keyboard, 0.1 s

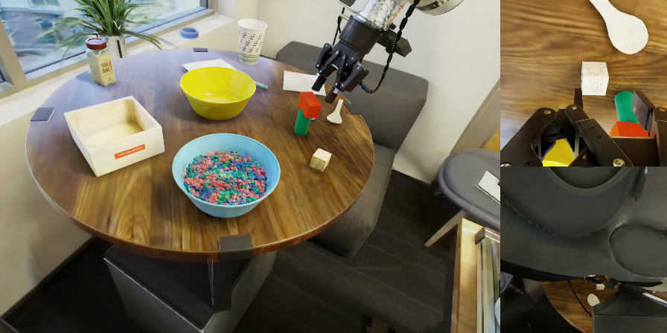R 206 325 637, -34 93 -14, 36 -1 -93, 53. Camera 396, 7 67 74, 99 -10 0

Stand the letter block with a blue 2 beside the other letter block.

-
